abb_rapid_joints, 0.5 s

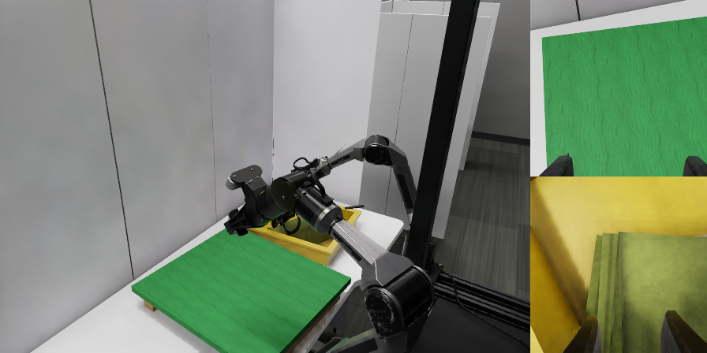R joints 19 117 -76 -20 35 54, 447 -200 77, 41 -4 -91, -36 -93 -12, 24. L joints -17 55 -67 1 59 -2, 263 241 365, 71 -18 -68, -25 -97 0, 46. Camera -238 874 866, 51 -74 -43, -82 -57 0
T_ROB_R: MoveAbsJ [19.1,116.6,-76.3,-20.1,35.2,54.3], vmax, fine, tool0;
T_ROB_R: g_MoveTo 24.5;
T_ROB_L: MoveAbsJ [-16.7,54.5,-66.8,1.4,58.6,-1.7], vmax, fine, tool0;
T_ROB_L: g_MoveTo 45.9;

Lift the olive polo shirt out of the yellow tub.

T_ROB_R: MoveAbsJ [18.6,119.9,-76.3,-21.4,32.2,55.7], vmax, fine, tool0;
T_ROB_R: g_MoveTo 24.2;
T_ROB_L: g_MoveTo 45.3;
